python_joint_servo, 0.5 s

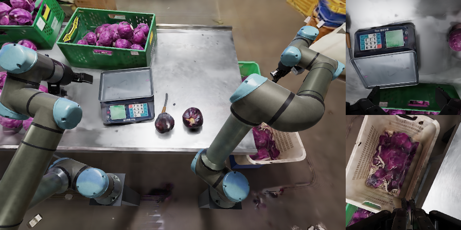R joints 51 -67 79 -102 -91 -62, 581 -611 201, -3 0 -100, -40 92 1, 7. L joints 72 -127 111 -103 -83 -15, 373 359 423, 48 -2 -87, 2 100 -1, 88. Camera -118 -44 1032, 48 1 -87, 3 -100 0
right.servo_j([0.887, -1.168, 1.379, -1.774, -1.591, -1.083])
right.gripper.move(0.007)
left.servo_j([1.256, -2.213, 1.940, -1.799, -1.447, -0.256])
left.gripper.move(0.088)

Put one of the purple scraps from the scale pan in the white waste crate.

right.servo_j([0.809, -0.781, 1.368, -2.053, -1.655, -1.078])
right.gripper.move(0.000)
